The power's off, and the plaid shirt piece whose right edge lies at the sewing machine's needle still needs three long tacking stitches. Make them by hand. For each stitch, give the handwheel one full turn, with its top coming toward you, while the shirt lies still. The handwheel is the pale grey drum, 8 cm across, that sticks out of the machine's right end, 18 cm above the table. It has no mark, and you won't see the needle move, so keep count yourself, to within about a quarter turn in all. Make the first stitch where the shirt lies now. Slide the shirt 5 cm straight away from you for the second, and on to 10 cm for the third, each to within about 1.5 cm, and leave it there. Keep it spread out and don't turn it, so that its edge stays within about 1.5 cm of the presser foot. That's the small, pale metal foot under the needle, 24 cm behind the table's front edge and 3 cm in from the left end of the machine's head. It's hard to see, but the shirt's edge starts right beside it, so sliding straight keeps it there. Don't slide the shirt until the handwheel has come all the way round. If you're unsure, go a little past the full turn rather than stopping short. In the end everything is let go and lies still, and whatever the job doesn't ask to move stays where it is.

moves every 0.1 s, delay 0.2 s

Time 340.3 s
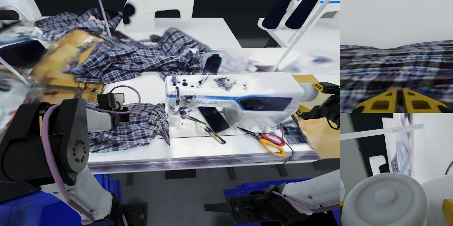C555 R645605352483531594496595468094 L442645353496571570600500505005

R491496484469498497500
R490499490469498497500
R489506494468497498500
R489516496467498500500
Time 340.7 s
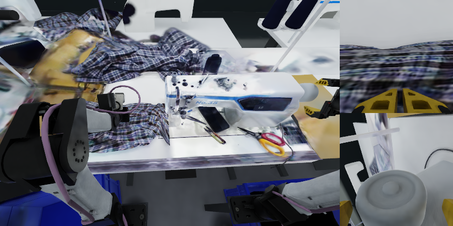C555 R647601349486556582498582443094 L442645353496571570600500505005

R490520496466499500500
R490520496468499500500
R491517496471498499500
R492513493479499499500
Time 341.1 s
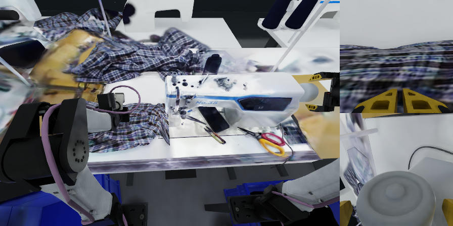C555 R646602352486577562501563422094 L442645353496571570600500505005

R494511492482499499500
R495509493485499500500
R497506498488498499500
R496505501491498499500
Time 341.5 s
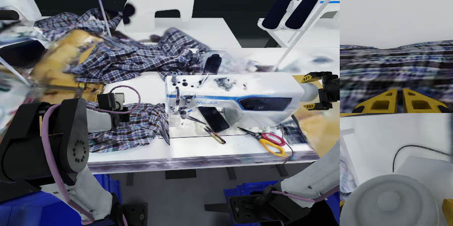C555 R645606353487589543502544410094 L442645353496571570600500505005

R495504501493498499500
R497502503494498499500
R497501503496499499500
R497501501497499500500
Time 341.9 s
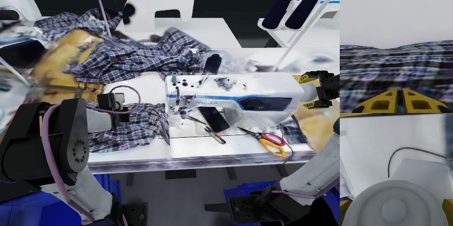C555 R645607355488592537504538408094 L442645353496571570600500505005

R496502498
R497501499
R498501500
R498500500
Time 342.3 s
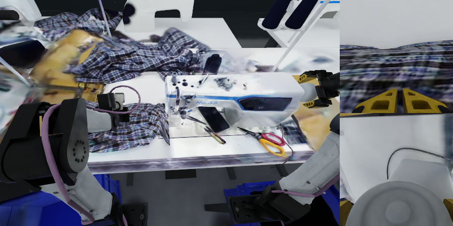C555 R645607355488593535505536407094 L442645353496571570600500505005

R498500501
R498500501
hold
hold
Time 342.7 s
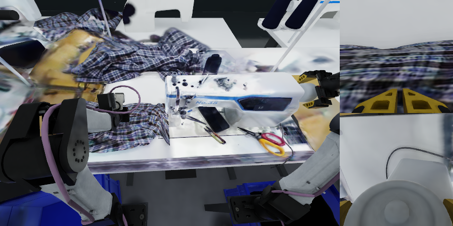C555 R644608355487593534505535407094 L442645353496571570600500505005

hold
R500501500500500500472
R501501501500500500472
R504497508507500499485
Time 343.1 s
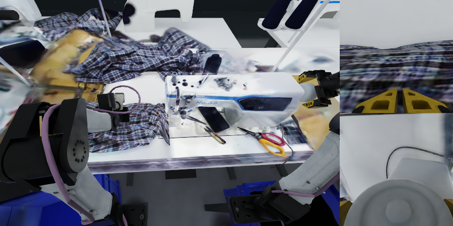C555 R644608355487593534505535406081 L442645353496571570600500505005

R506493516514499498487
R506490519521498498487
R507488522528498498487
R507485522533498498490
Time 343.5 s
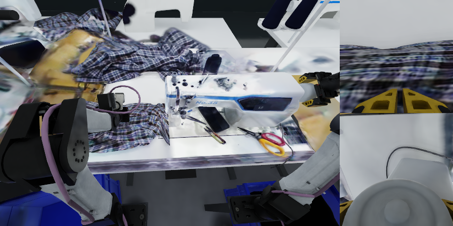C555 R644608355487592538505538408080 L442645353496571570600500505005

R506483522536498498490
R506482521538498498490
R506480519538498498490
R506478518538498498490
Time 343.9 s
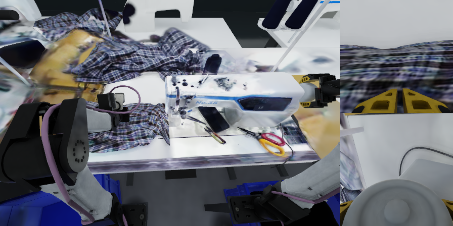C555 R644607356486579559505560420080 L442645353496571570600500505005

R506477517538498498490
R506475515538498497490
R505473514539498497490
R505471512539499497490
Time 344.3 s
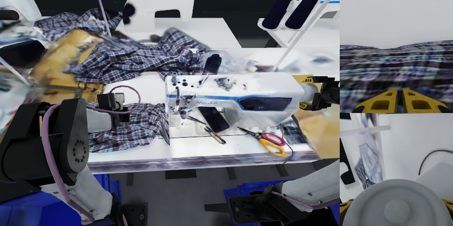C555 R644606357485561577503579438080 L442645353496571570600500505005

R505469510539499496490
R504467508538499496490
R503465506538499495490
R501465503537500495490
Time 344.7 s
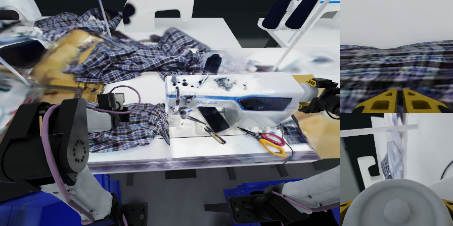C555 R644605358483535592502594465080 L442645353496571570600500505005

R500464500537500495490
R499471499533500497490
R498477497530501498490
R499488498521501499490
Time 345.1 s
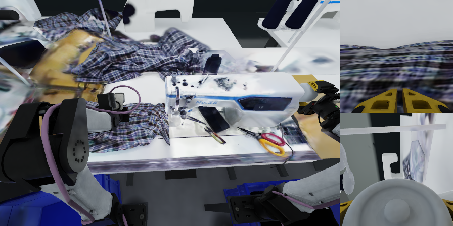C555 R644603358482505598500600495080 L442645353496571570600500505005

R500498499512502501490
R500500499506503501516
R500500498503503501516
R500507497496502501512
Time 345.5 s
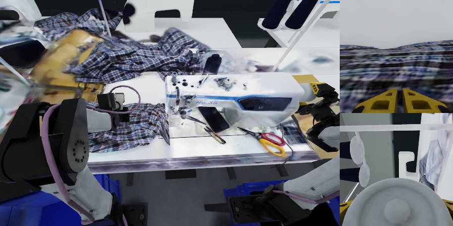C555 R644603358481491598499600509081 L442645353496571570600500505005

R499511496491501501500
R498515490483500501500
R497519484477499502500
R495519478472499503500
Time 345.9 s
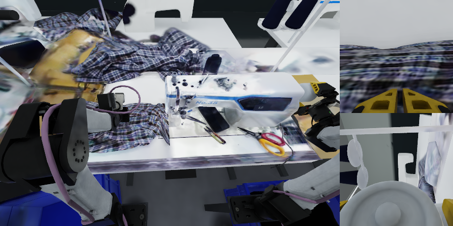C555 R644604358483494598498600506094 L442645353496571570600500505005

R494518473470499503500
R494515471468498503500
R493511469468498502500
R494506472467499501500
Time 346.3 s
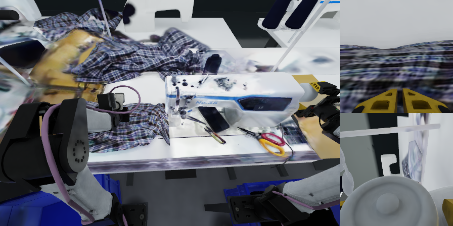C555 R644605355483517597497598483094 L442645353496571570600500505005

R494502473468500499500
R494499478468500498500
R493497482468500497500
R493498487469499497500
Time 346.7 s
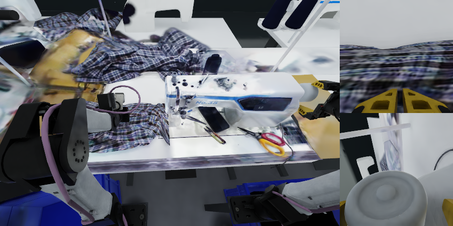C555 R646605351483544588497589455094 L442645353496571570600500505005

R491504492469498498500
R491515494467499500500
R492520494466500501500
R492519495468500500500
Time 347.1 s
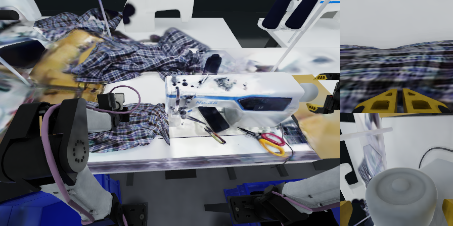C555 R646600352486569570502571430094 L442645353496571570600500505005

R493517495471499499500
R494513491479500499500
R496511491482500500500
R497509491485500500500
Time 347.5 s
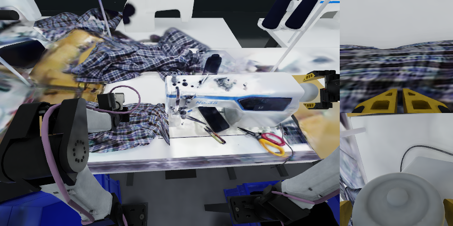C555 R644605355486586549504550414094 L442645353496571570600500505005

R499505496488500499500
R498505499491499499500
R498503500493499500500
R500502502495500499500
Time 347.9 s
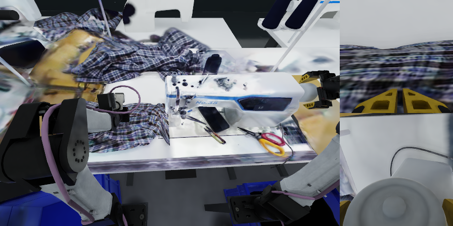C555 R644607355487591539505540408094 L442645353496571570600500505005

R500501501496500499500
R498501499497500500500
R499500498
R499500497
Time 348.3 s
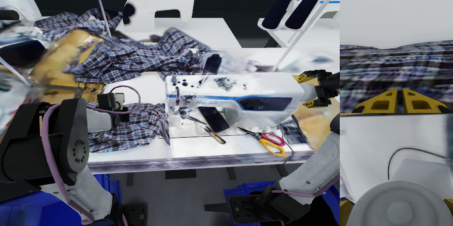C555 R644607356488593536506536407094 L442645353496571570600500505005

R500500498
hold
hold
R500501499500501500472
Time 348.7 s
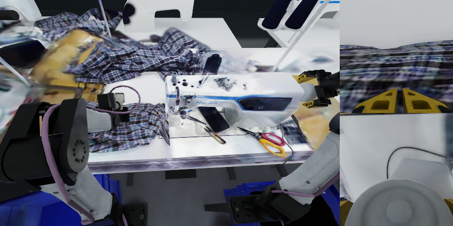C555 R644608356487593535506536407094 L442645353496571570600500505005

R500501500500501500472
R504497507506500499485
R506493515513499498491
R506491518521499498491
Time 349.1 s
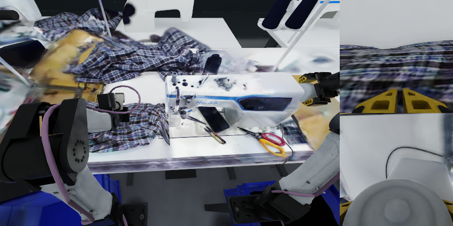C555 R644608355487593534506535406075 L442645353496571570600500505005

R506488521528498498491
R505486522533498498490
R506484521535498498490
R505482520537498498490
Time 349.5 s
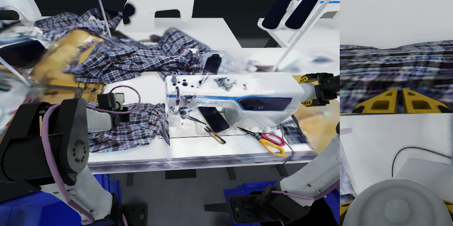C555 R644607356487587548505549413076 L442645353496571570600500505005

R505481519537498498490
R505479518537498498490
R505477516537498498490
R506475515538498498490
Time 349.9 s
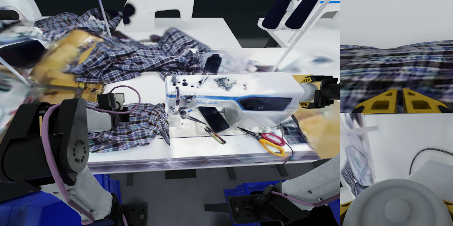C555 R644606357485572568504569428076 L442645353496571570600500505005

R505474513538499497490
R504472512538499497490
R504470510538499496490
R504468507538499496490
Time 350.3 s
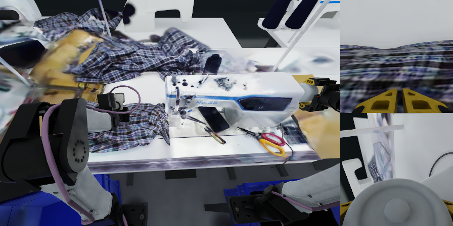C555 R644605358484545588503589454076 L442645353496571570600500505005

R503466505538500496490
R501465503537500496490
R499465500537500496490
R498472498533500497490
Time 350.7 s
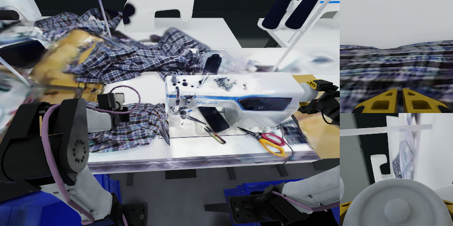C555 R644604358483521596501598479076 L442645353496571570600500505005

R498478497529501498490
R499488498520501500490
R500499499511502501490
R500500498506502501520
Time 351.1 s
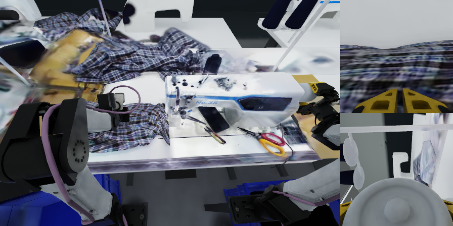C555 R644603358482496598499600504075 L442645353496571570600500505005

R500501497503502501520
R500507497497502501514
R498510496492501500500
R497513491484500500500
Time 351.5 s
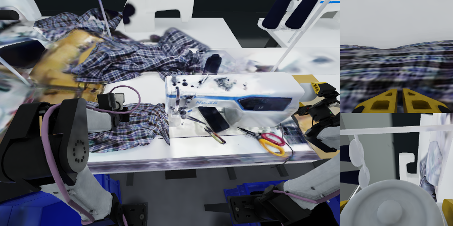C555 R644604358483491598496600508093 L442645353496571570600500505005

R495517485478499501500
R493517478473498502500
R493517473470498502500
R493514471468497502500
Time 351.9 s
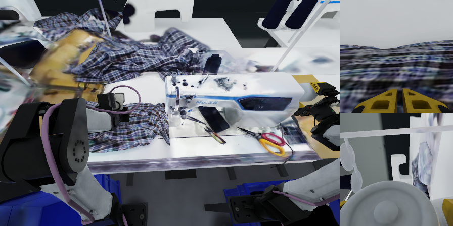C555 R645605357484504599497600496094 L442645353496571570600500505005

R492511470468497502500
R492507472468498501500
R492504474468499500500
R492502478467500499500
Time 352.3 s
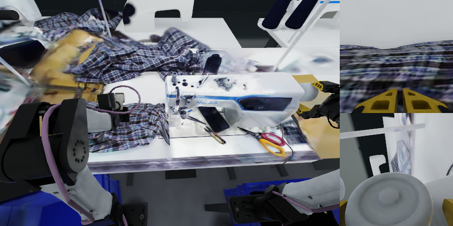C555 R645604353483530594497595469094 L442645353496571570600500505005

R493500482467500498500
R492502487468499498500
R491506493468498498500
R490516495467498500500
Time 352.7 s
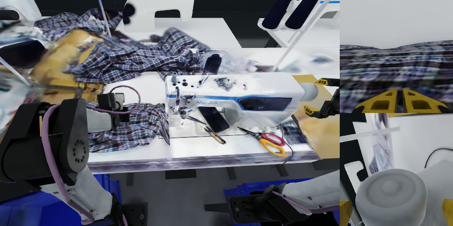C555 R647600350486559580500580441094 L442645353496571570600500505005

R491520495467499500500
R492519495469499500500
R493517495471499499500
R494513493479499499500
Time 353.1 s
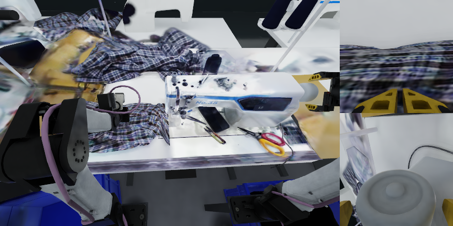C555 R645603353485580559502559420094 L442645353496571570600500505005

R495511493483499499500
R495509493485499500500
R498506497488499499500
R498505500491499499500
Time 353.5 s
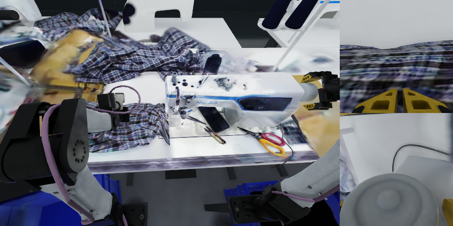C555 R644606353486589542503543410094 L442645353496571570600500505005

R497504501493499499500
R499502503495499499500
R500502503496499499500
hold
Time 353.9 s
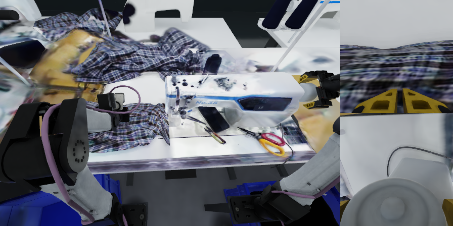C555 R645607355487592537505538407094 L442645353496571570600500505005

R498501498
R498501498
hold
hold
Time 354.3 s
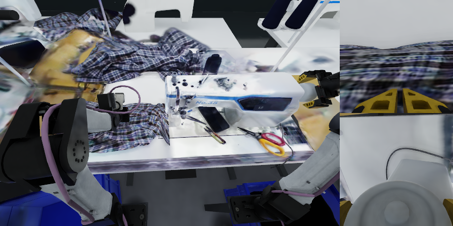C555 R645608355488593534506535406094 L442645353496571570600500505005

hold
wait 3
R500500501501501500472
R499500502501501501472
R502496509508500499485
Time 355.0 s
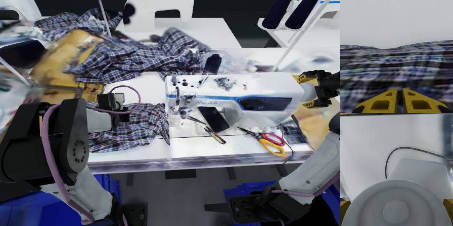C555 R644608355488593534506534406081 L442645353496571570600500505005

R504493516514499499490
R505490519522499499490
R506487522528498499490
R505485522533498499490
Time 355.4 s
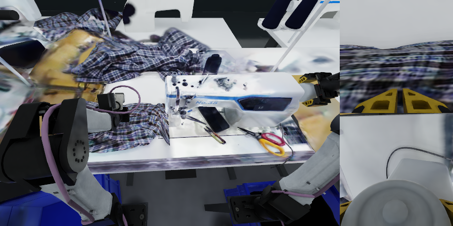C555 R644608355487592538506539408077 L442645353496571570600500505005

R505483522535498499490
R505481521537498499490
R505479520538498499490
R505478518538498498490
